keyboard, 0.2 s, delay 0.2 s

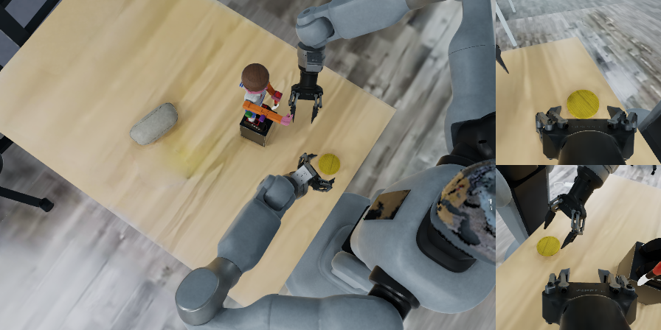R 151 1245 426, -5 79 -61, -100 0 8, 53. L 226 1315 295, 58 70 42, 59 0 -81, 88. Camera 1356, -1 97 22, 100 1 0

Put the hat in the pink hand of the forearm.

L> d4 f5 w3 x1
